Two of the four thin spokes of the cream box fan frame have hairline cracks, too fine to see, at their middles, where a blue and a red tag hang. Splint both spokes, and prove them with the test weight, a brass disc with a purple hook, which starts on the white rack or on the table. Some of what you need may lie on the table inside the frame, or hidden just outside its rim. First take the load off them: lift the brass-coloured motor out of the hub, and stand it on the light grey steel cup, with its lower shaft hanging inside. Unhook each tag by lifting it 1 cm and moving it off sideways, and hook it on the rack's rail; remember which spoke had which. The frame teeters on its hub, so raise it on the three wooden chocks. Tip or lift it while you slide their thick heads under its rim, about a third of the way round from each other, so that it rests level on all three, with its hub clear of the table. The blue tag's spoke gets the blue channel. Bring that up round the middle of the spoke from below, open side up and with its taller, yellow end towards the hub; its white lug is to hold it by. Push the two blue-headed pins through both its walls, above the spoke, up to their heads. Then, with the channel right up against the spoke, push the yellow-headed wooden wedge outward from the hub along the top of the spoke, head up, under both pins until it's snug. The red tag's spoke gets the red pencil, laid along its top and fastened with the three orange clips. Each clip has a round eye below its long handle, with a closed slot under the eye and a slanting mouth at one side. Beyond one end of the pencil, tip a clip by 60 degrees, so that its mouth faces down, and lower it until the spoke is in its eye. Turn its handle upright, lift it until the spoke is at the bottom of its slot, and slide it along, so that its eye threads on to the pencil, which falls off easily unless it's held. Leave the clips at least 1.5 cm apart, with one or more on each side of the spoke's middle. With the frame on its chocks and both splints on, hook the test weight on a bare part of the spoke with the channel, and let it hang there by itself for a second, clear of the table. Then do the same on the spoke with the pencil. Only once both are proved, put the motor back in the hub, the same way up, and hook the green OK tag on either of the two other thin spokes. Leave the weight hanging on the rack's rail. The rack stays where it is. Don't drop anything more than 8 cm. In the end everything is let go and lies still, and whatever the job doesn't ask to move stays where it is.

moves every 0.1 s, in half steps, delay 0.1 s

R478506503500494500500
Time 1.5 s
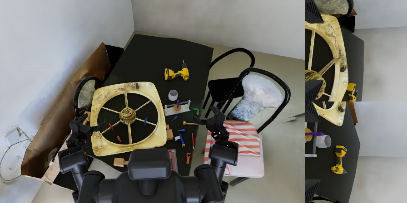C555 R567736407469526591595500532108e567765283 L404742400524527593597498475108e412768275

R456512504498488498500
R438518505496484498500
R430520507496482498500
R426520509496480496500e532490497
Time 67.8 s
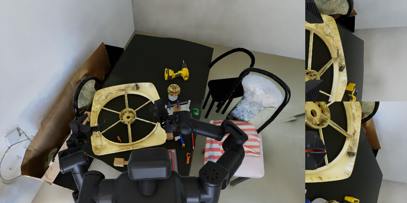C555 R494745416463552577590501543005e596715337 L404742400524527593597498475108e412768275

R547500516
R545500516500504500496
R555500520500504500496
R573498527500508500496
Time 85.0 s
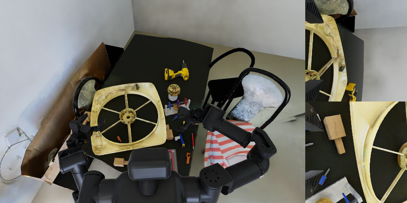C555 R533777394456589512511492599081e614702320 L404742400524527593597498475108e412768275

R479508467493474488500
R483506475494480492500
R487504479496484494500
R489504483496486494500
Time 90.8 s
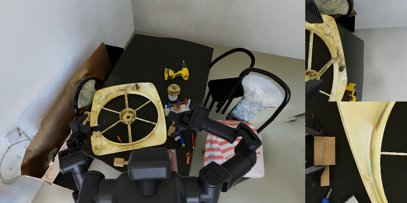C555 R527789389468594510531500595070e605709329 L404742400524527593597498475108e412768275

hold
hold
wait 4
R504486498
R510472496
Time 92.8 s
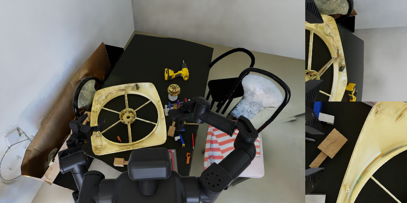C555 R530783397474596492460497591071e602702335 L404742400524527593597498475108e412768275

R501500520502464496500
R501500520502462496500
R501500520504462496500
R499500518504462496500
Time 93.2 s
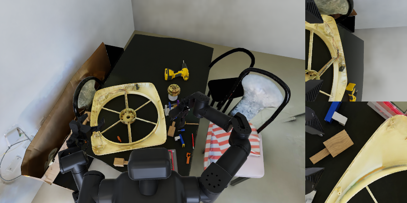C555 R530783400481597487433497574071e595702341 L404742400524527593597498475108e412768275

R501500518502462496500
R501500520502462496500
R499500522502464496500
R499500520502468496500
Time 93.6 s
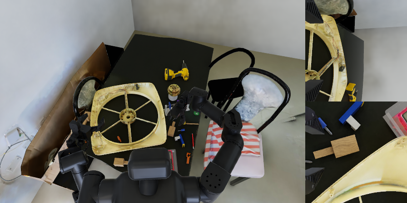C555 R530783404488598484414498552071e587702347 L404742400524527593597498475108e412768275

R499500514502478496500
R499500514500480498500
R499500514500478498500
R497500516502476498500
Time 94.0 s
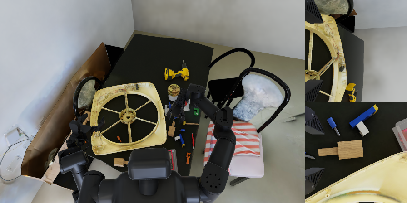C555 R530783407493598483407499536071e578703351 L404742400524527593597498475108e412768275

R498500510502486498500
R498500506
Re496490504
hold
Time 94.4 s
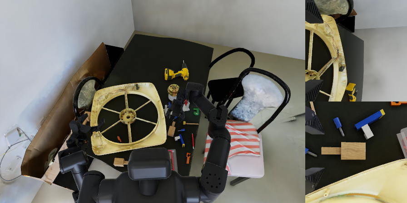C555 R530783408494598483405500530071e573703353 L404742400524527593597498475108e412768275

hold
hold
hold
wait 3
R500506498500500500469
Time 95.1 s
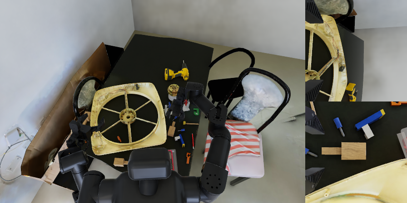C555 R530783408495598483405500530071e573702353 L404742400524527593597498475108e412768275

R500510498500500500469
R500520496500500500475
R500528494500500500490
R500530494
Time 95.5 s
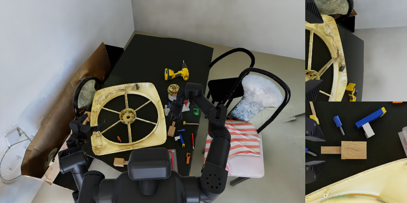C555 R530786408494599484405499530041e573703353 L404742400524527593597498475108e412768275

R500528494
R500522494
R500520494
R500518496
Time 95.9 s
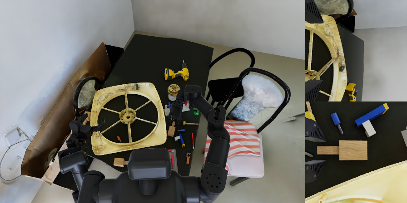C555 R530790407494599484405499530041e572705353 L404742400524527593597498475108e412768275

R500518496
R500516496
R500514496
R502510496
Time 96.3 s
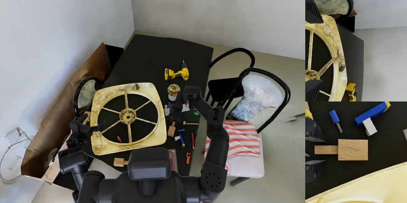C555 R529793407494599484405499530041e571706353 L404742400524527593597498475108e412768275

R502506496
hold
hold
hold
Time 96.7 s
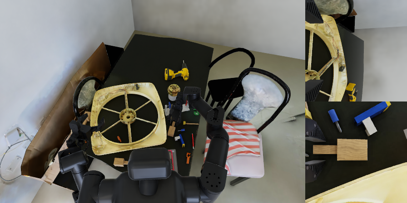C555 R529794406494599484405499530041e571706353 L404742400524527593597498475108e412768275

hold
hold
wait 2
R500500500500500500460
R500500500500500500460
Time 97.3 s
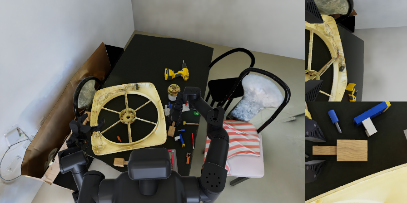C555 R530794406494598484405499530036e572706353 L404742400524527593597498475108e412768275

R500500500500500500469
R500500500500500500483
R500500500500500500482
R500500500500500500482
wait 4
R500484500
R500470500
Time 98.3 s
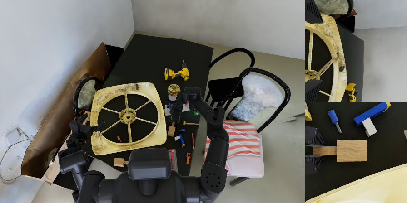C555 R530794406495598484405500530018e572706353 L404742400524527593597498475108e412768275

R500432504
R500404504
R496384506
R498380506502502500490
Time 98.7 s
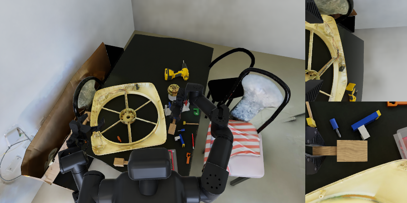C555 R530777405495598482405501530018e577699352 L404742400524527593597498475108e412768275

R498380506
R498380506e510424496
R488380503e502418496
R488382503504502498490
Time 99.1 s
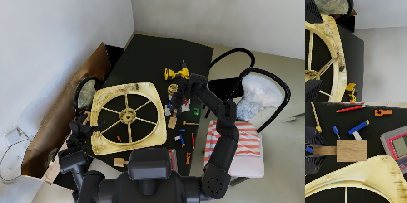C555 R529757405494598482405500531018e579689351 L404742400524527593597498475108e412768275

R454398494502504500490
R431412487
R421442484502502500490e466438500
R425466485e464442500
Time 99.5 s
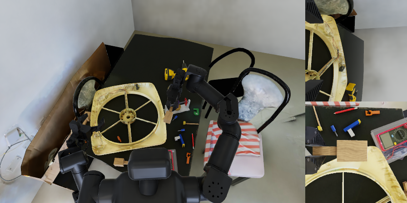C555 R519739404493598483406499534018e577678351 L404742400524527593597498475108e412768275

R439480485502502496490
R458488490
R452494490500502500490
R438496489e462472502
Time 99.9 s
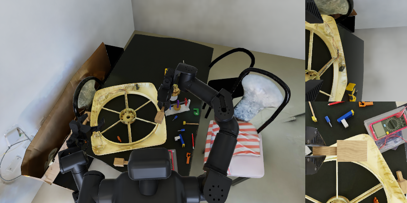C555 R507735401493598484407500537018e570670352 L404742400524527593597498475108e412768275

R425496483500502500490e452468502
R458496490
R456500490
R439504487500504500490
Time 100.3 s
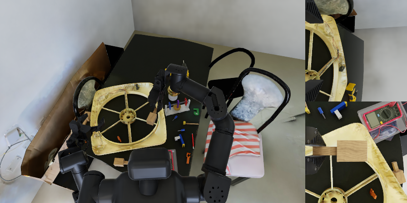C555 R496735399493598484408500539018e563666352 L404742400524527593597498475108e412768275

R425506483
R452502488
R456516490500502500490
R448532492
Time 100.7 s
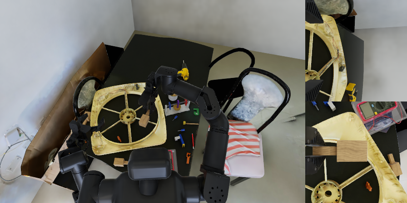C555 R485737397492598484409500541018e556666353 L404742400524527593597498475108e412768275

R439542483500502500490
R464528490
R482538493
R482556497500502500490
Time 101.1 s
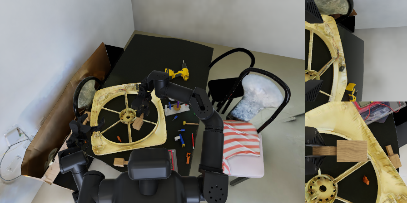C555 R476744395492598484409499542018e552668355 L404742400524527593597498475108e412768275

R478572491
R486546491
R494546496
R496560500500502500490
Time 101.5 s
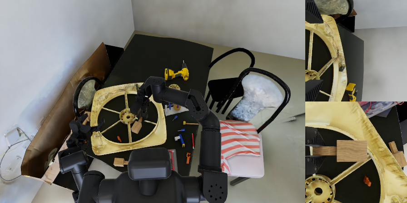C555 R473755394492598485410499543018e549674356 L404742400524527593597498475108e412768275

R500570496e500548510
R500548496e504542508
R496536494
R496534498
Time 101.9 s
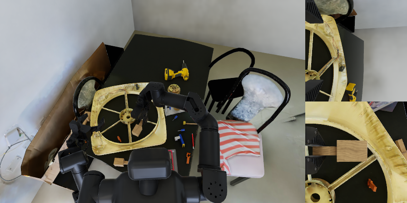C555 R473767394492598484410500544018e549680357 L404742400524527593597498475108e412768275

R498534500
R498528500
R498522500
R498516500e504524502
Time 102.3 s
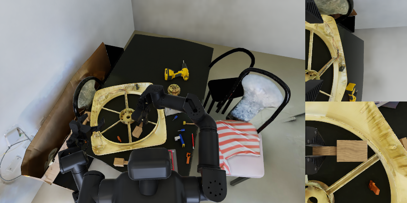C555 R473773394492598484410500544018e549684358 L404742400524527593597498475108e412768275

R498514500e504526502
R496512498
R498512500
R500512502
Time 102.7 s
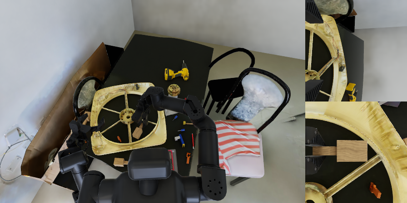C555 R473776394492598484410500544018e549687358 L404742400524527593597498475108e412768275

R500508502
hold
hold
hold
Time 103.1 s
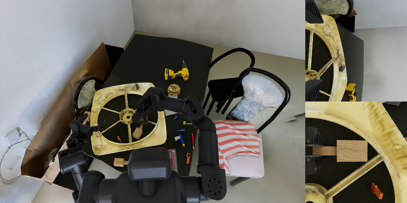C555 R473777394492598484410500544018e548689358 L404742400524527593597498475108e412768275

hold
R498506500
R498514500
R498532500
R498544500
R500552498
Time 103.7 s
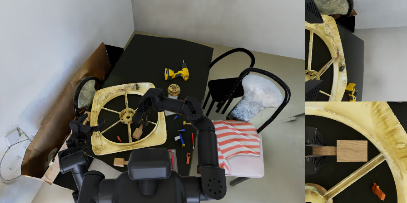C555 R473783395492598485410499544018e547691358 L404742400524527593597498475108e412768275

R500552500500500498490
R498544494e496538498
R495538488e502536498
R487526475
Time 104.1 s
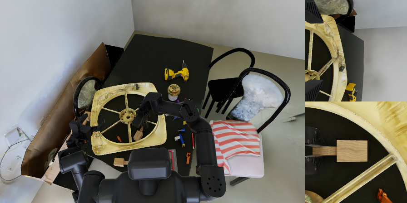C555 R473792394493599485410500543018e546697358 L404742400524527593597498475108e412768275

R483516467
R482506461
R484502461
R489502471
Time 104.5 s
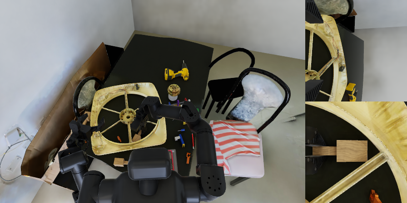C555 R469794387492599485410500544018e546699358 L404742400524527593597498475108e412768275

R491502478e510512498
R493502480e510516498
R491502474
R495502484
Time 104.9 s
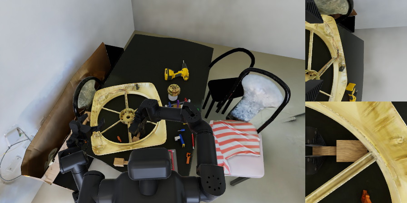C555 R467794384493599485410500544018e547700358 L404742400524527593597498475108e412768275

R497502488
R495502486
R493502482
R495502482e506514498
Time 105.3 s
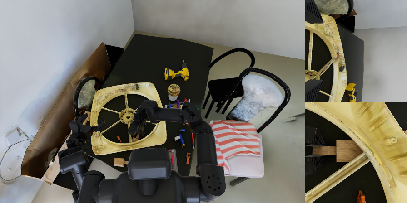C555 R466794382493599485410500544018e547700358 L404742400524527593597498475108e412768275

R497502486e508516498
R497504488
R500502494
R500502496
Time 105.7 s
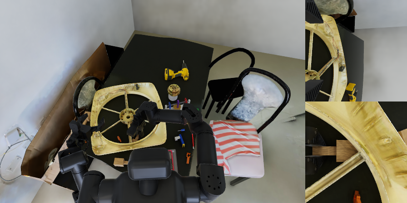C555 R465794380492599485410500544018e548702357 L404742400524527593597498475108e412768275

R500502496
R502502496
R502502496
R502502496
R502502496
R502502496
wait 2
R500502498500500500514 L508504490496504506460
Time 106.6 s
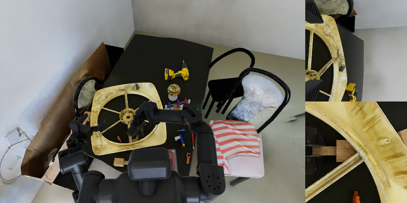C555 R465794380492599485410500544018e548702357 L404742400524527593597498475108e410767275

R500502498500500500508 L517506481491508512460
R500502500500500500506 L529510467487516519460
R500498504 L538512456483522525460
R502486506 L538514452481522527469
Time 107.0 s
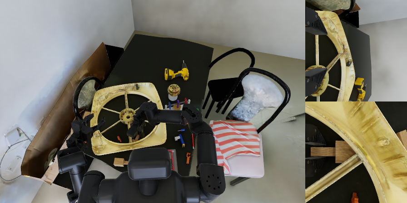C555 R466795379493598484410500543025e548702357 L408743395529537588594505467066e404765273

R502474508 L540514452483522527479
R501450514e512488501 L540516454483522527490
R501434516e516480503 L540516452481522527500e420444502
R513430525506494502500 L538512456483520525500e425444513
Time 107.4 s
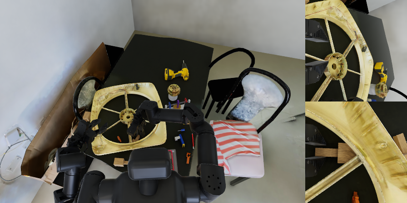C555 R467789380494599484410501543025e550700358 L416747385533554577585517451041e389756271

R527434533510486500500 L530510461485518525500
R527444533510488500500 L527510469487514519500
R534458538510486500500 L527506471489514518500
R546468544512482501500 L529508469489516518500
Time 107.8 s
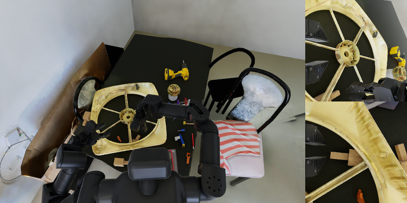C555 R473777385495599489406499533025e555694358 L423749376532568566575524438041e375745276

R552472548512484499500 L525508471489516518500
R554478548512484499500 L527508469487514517500
R554480550514482499500 L525506469487514519500
R554482548514484499500 L513498477489508522500e434366547
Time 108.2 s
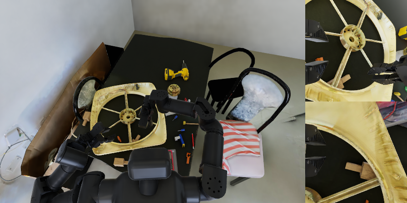C555 R484774394497600497402498520025e561691357 L430752369532577555563526427041e367732282

R552482548512484499500 L517498473487510523500e445360560
R556482551512482499500 L524498463485514525500e451336560
R554484550512484499500 L520498461485516525500e466342555
R554484548512484501500 L514502463485514525500e495404574
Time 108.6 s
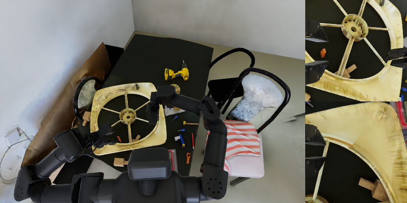C555 R493771402498600504400498508025e565689356 L434753365527584547554527420041e360715290

R556482549512482501500 L516506465485514525500e512436585
R554482548512484499500 L521506467487516523500e516434583
R552480548512486499500 L524506463487518525500e524422585
R554478548512484499500 L524508461485518529500e532416590
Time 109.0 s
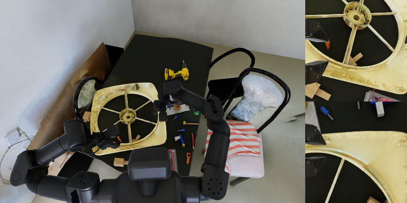C555 R505769411498599512400499493025e568687356 L439755357520591537542526413041e362700305

R554478548512486499500 L520508463485518529500e540420588
R529482529506494500500 L522512459483520531500e556416595
R507488512 L524514459483522531500
R496492504 L528518459483522529500
